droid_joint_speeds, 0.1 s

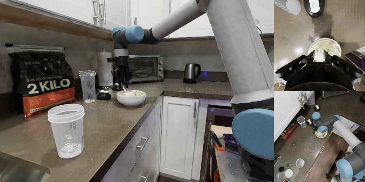R joints -211 -66 84 -104 -90 -3, 605 -204 116, -8 4 -100, -46 -89 0, 34. Camera 246 527 276, 35 -91 -23, -93 -36 0

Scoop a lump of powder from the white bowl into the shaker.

[0.00, 0.02, 0.03, -0.05, 0.00, -0.01, 0.61]
